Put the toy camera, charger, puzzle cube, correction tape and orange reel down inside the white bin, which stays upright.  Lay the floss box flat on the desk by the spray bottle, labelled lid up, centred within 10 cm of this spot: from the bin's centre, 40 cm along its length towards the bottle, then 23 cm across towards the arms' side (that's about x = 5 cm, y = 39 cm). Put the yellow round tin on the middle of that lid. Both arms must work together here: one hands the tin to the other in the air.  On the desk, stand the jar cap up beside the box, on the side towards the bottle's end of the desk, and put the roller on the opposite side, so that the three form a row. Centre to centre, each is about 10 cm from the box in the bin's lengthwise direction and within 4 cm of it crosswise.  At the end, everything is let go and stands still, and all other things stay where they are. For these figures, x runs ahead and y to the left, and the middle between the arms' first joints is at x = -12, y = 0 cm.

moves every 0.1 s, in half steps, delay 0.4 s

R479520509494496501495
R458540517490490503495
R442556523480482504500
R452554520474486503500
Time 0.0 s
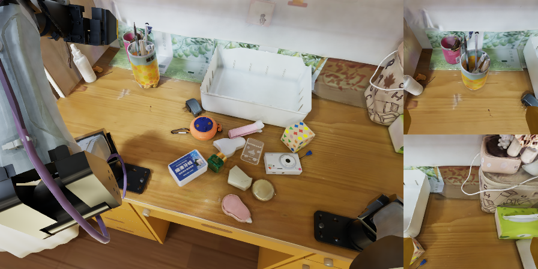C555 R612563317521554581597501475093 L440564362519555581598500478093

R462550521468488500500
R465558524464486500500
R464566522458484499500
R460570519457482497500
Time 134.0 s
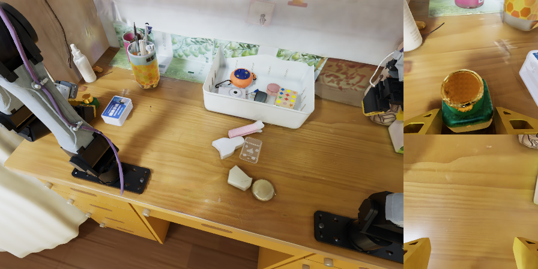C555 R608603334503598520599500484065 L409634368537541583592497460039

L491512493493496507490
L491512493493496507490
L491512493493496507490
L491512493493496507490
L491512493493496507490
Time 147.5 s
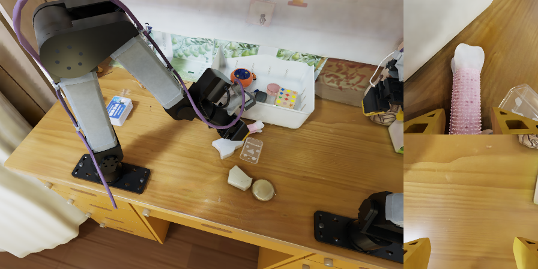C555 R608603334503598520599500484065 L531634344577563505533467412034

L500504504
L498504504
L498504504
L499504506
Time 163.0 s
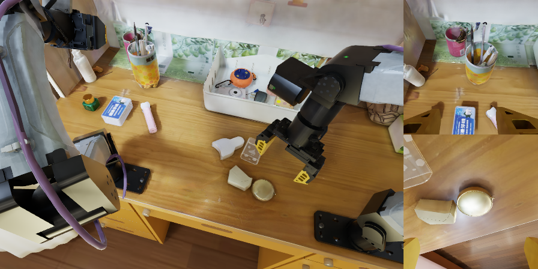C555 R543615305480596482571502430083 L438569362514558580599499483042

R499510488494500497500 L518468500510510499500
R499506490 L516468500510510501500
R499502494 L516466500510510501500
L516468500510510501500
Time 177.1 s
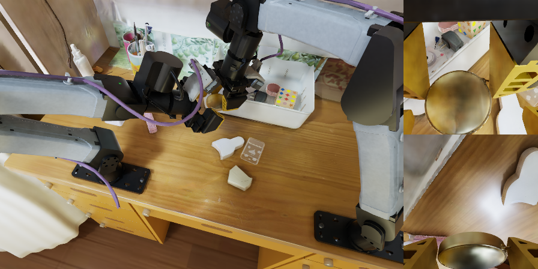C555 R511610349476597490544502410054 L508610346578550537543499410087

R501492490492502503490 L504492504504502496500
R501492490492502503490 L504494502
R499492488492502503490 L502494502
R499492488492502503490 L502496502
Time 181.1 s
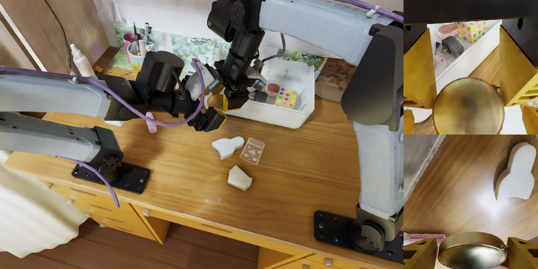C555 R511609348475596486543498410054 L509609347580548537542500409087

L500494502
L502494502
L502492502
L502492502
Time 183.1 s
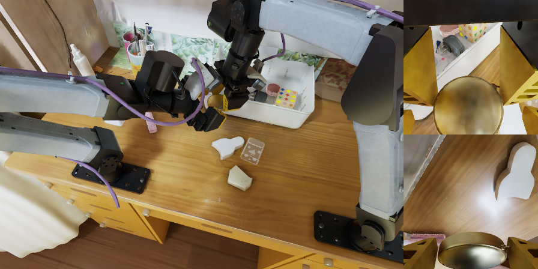C555 R511609348475596486543498410054 L509608347579549538543500410087

L500500500500500500460
L500500500500500500460
L500500500500500500460
hold
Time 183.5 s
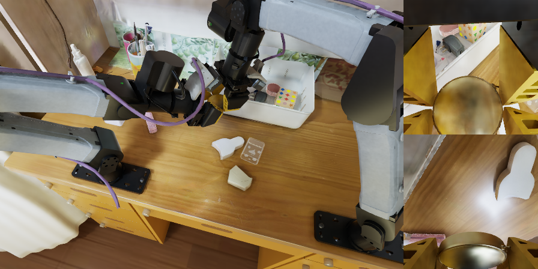C555 R511609348475596486543498410054 L509608347579549538543499410054

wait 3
R500502500500500500522
R500500500500500500522
R500500500500500500520
hold
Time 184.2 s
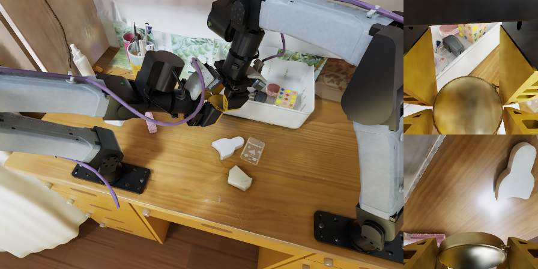C555 R511609348475596486543498410054 L509608347579549538543499410054

hold
hold
hold
R521484506
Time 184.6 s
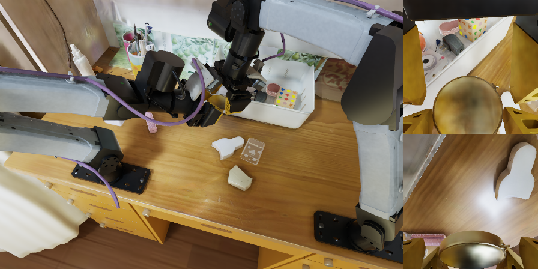C555 R511609348475596486543498410075 L509609347579549537543499410054

R544466513
R564464492 L477496507
R574468465504496498500 L453494512500496498490
R570470441504492498500 L439496513
R559464439510492499500 L429512514498496504490
R552470445516492500500 L423536517495496511490
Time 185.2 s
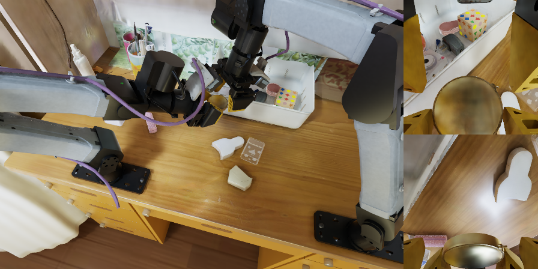C555 R515608350476596486541497409075 L509609347579549538543499410054

R556482445516492498500 L418548520492494515490
R540488465516492498500 L442552505492500515490
R537488471518492498500 L450552506489502513490
R539492471518494496500 L451548512489502509490
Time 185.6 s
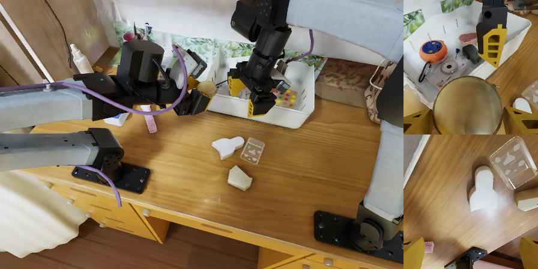C555 R525605341478596483540493409075 L500601353578542547552499414054

R551494458515494494500 L435544530491494507490
R539490469516494496500 L456538515493500507490
R532490478516494498500 L456534501495504505490
R528494483516494498500 L449532494493504505490
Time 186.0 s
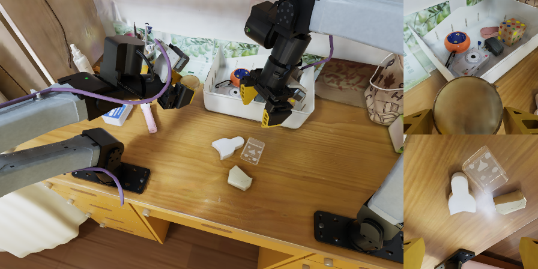C555 R532604333480597483540493409075 L489603359572544553559500420054

R532500478514494496500 L426532501492496503490
R524496485514494498500 L451530492492502503490
R516494496514494498500 L457522477494508501490
R510496503512494499500 L454516467496510498490
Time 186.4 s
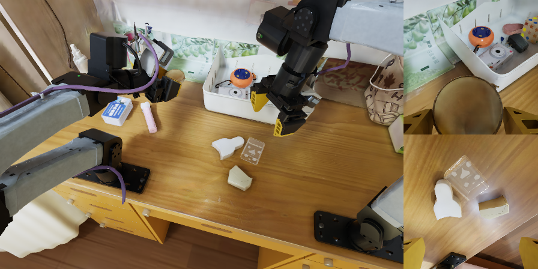C555 R537604327481597485540494409075 L478604366566545560567501426054

R508498503512494499500 L434512468496502498490
R508498503512494499500 L460506468498508498490
R508498503512494499500 L469502461500514496490
R508498503512494499500 L465504458499514494490
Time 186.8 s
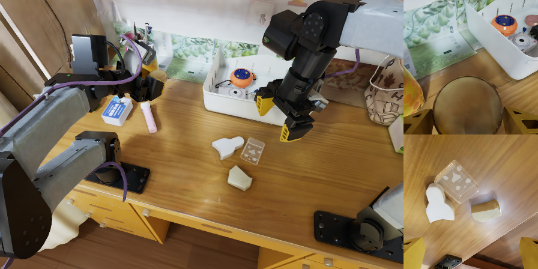C555 R540603324482597486540494409075 L466607368559548565574500433054

R508498503512494499500 L455506461497508492490
R508498503512494499500 L459512461499510490490
R506496503510494499500 L465514460501512488490
R504496504508496499500 L474510465505510487490
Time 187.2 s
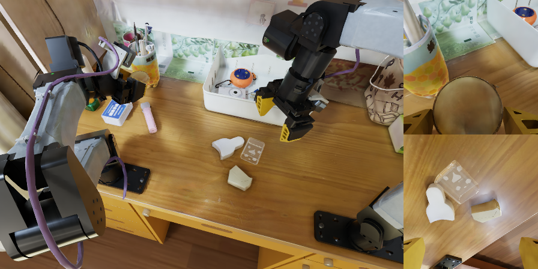C555 R540604324482597486540494409075 L453606367552549570579503439054

L485518474509510487490
L496526480511510487490
L498528486511506487490
L501526490508504485490
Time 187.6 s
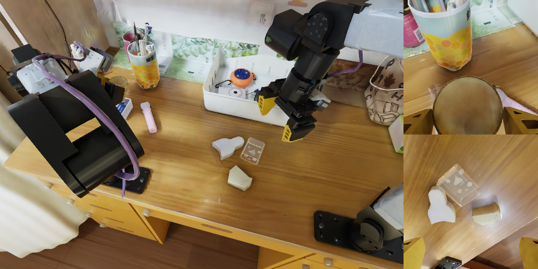C555 R541603325483598489541497409075 L438610364546553571583502445054

L507520493511504487490
L515522494508502485490
L519520494508502485490
L525520491508502483490
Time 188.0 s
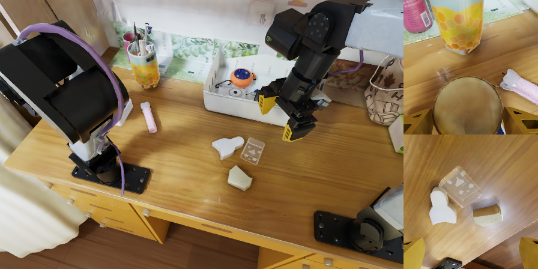C555 R541603325483598490542498409075 L432615362546554571583502444054

L527520491506502481490
L527520491506500481490
L529520492506500479490
L529520492506500479490
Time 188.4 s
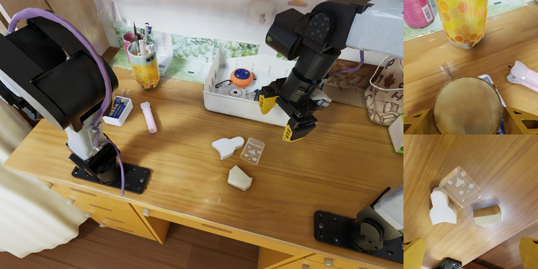C555 R541603325483598491542499409075 L430618362546554571582505443054

L529512491506500479490
L529504491506500479490
L529500491506500479490
L531500490506500479490
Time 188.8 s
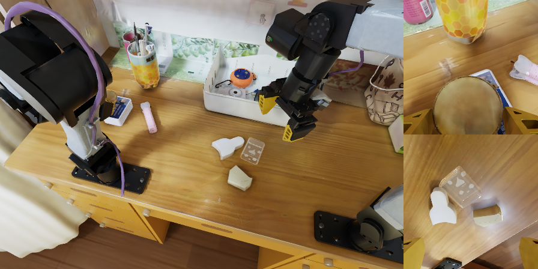C555 R541603325483598491542499409075 L429622362545554571582505443054

L531500490505500477490
L533500490505500477490
L533500490503500477490
L533500488503500477490
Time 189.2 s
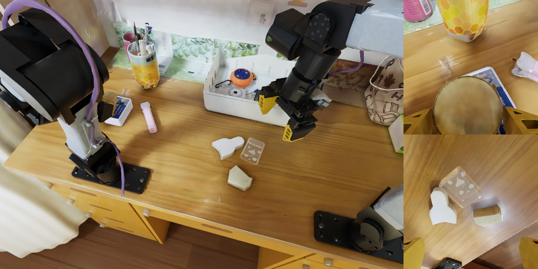C555 R541603325483598491542499409075 L429623362545554571582506443054

L533500488503500477490
L533500488503500477490
L533500488503500477490
L533500488503500477490
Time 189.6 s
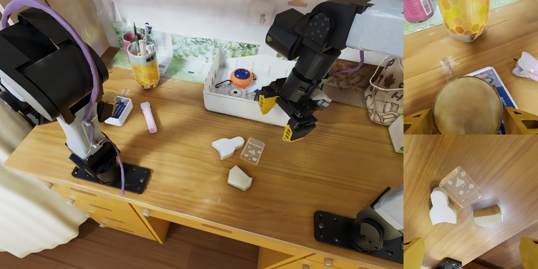C555 R541603325483598491542499409075 L429623363545554571582506443054

L533500488503500477490
L531500490504500479490
L525496493502500484490
L518494496501500488490
L514494496501500490490
L512496497499500490490
L511496495499500490490
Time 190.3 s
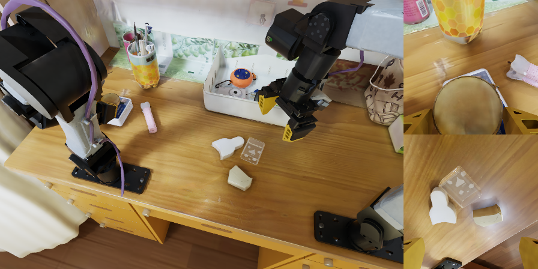C555 R541603325483598491542499409075 L431623362548551572582503443054

L511496495499500492490
L511496495499500492490
L511496495499500492490
L511496495499500492490
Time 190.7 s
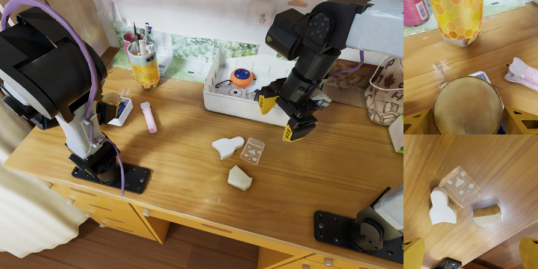C555 R541603325483598491542499409075 L431623362548549572582503443054

L511496495497500492490
L511496495497500490490
L513506494497500490490
L513514494497500490490
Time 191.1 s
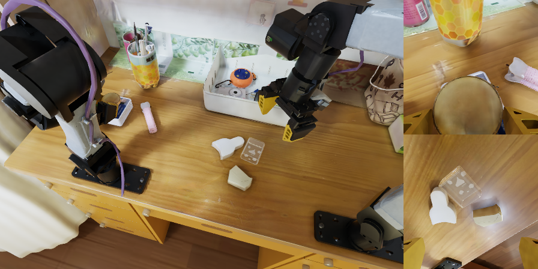C555 R541603325483598491542499409075 L431623362548549573582503443054

L513518494499500492490
L510516497
L504514502
L500514502
L500516502
L500512502
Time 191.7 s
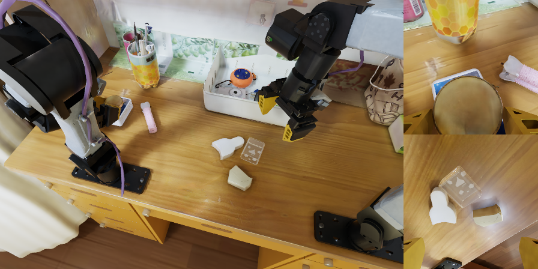C555 R541603325483598491542499409075 L433625361550549571582498443054

L500506502
L500504502
hold
hold
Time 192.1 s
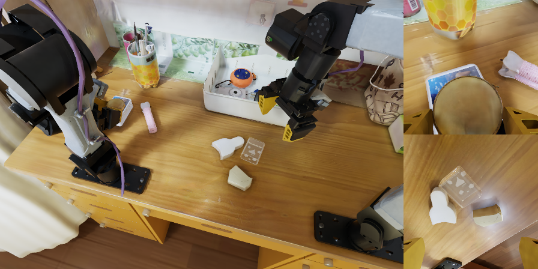C555 R541603325483598491542499409075 L434628361550549571582498443054

hold
hold
hold
hold
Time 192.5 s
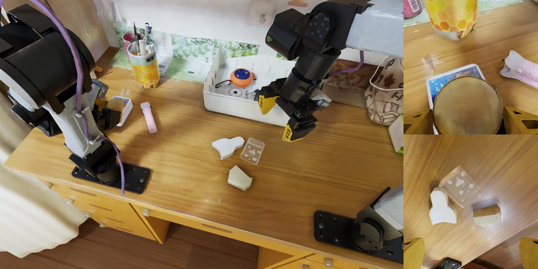C555 R541603325483598491542499409075 L433628361550548572582500443054

hold
hold
hold
hold
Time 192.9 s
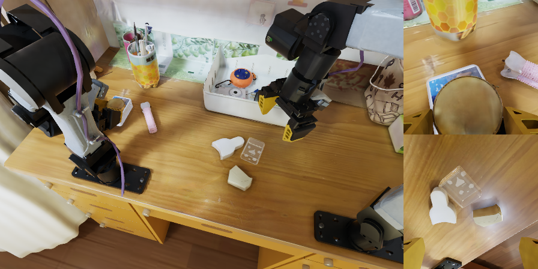C555 R541603325483598491542499409075 L433628361550547573582500443054

L500502498496500500519
L500502498496500500519
L500502498496500500517
hold
hold
